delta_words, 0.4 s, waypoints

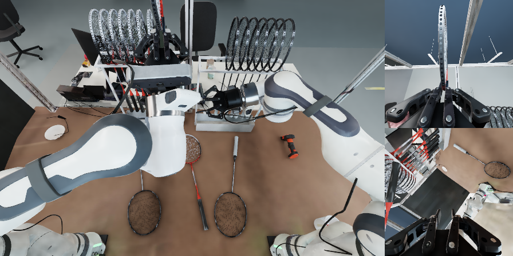R 36 499 457, -95 28 -9, 26 62 -74, 35. L -71 185 434, -7 -55 83, 100 -1 8, 10. Camera 1116, 2 81 58, 100 -3 0

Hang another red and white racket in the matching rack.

R left 12 down 125 near 22 tipaway 9 ccw 10 tipright 16 close 1 L left 3 up 66 away 99 tipleft 1 close 10
